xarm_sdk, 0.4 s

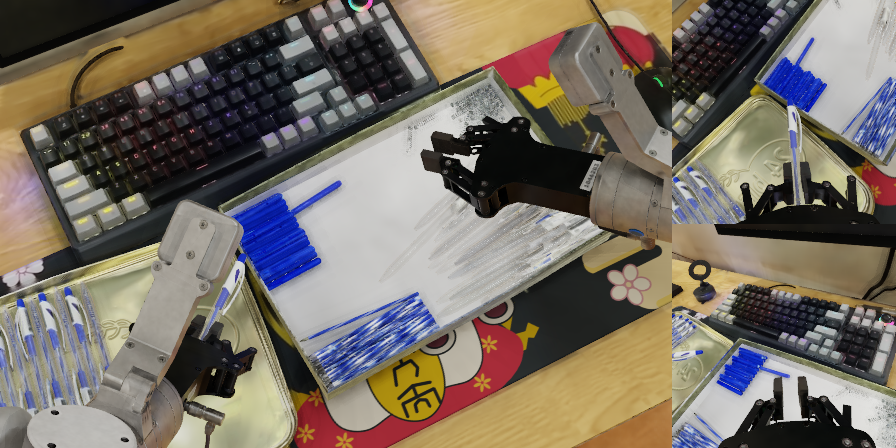R 444 -167 123, 71 60 -35, 61 -79 -12, 14. L 389 70 91, 50 -40 -77, -69 -72 -8, 8. Camera 136 67 828, 37 -16 -91, -40 -91 0
right.set_servo_cartesian([444.2, -167.0, 123.0, -161.0, -68.0, 19.9])
right.set_gripper_position(164)
left.set_servo_cartesian([389.1, 69.9, 91.2, -174.4, -39.1, -47.5])
left.set_gripper_position(93)

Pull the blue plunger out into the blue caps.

right.set_servo_cartesian([433.2, -139.3, 121.4, -153.7, -74.8, 28.2])
right.set_gripper_position(163)
left.set_servo_cartesian([400.9, 53.9, 125.5, -172.9, -32.6, -64.6])
left.set_gripper_position(0)
